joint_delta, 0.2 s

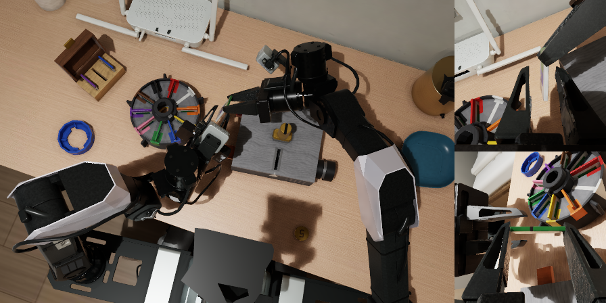R joints 32 135 -115 21 64 -1, 373 72 148, -22 94 -26, 74 -2 -68, 45. L joints -49 103 -28 -70 36 18, 344 90 149, 94 -23 -25, -30 -91 -29, 24. Camera 99 21 929, 22 5 -98, 21 -98 0

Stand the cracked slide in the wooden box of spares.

R500500500497500500495 L500500500500499500476
